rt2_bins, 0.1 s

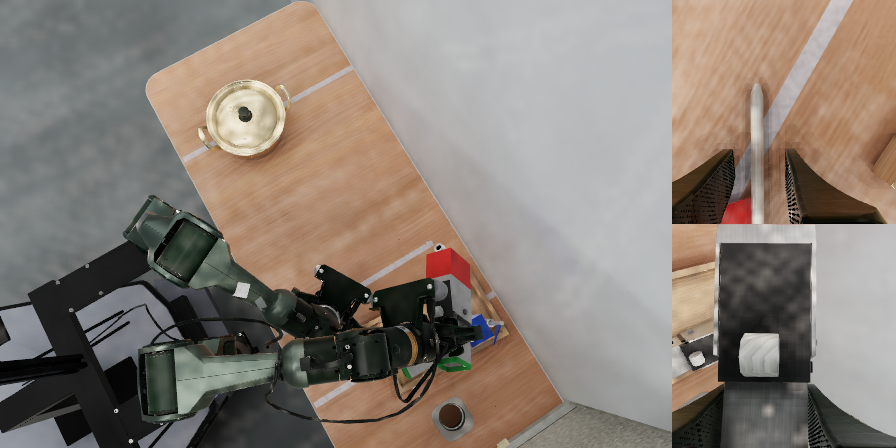R 367 -298 265, 60 -23 -77, 73 -23 64, 42. L 233 -157 21, 22 13 -97, 52 -85 0, 31. Camera 213 -201 1102, 10 18 -98, 87 -49 0

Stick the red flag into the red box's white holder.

0 128 128 128 128 128 128 255 128 128 127 128 128 128 180
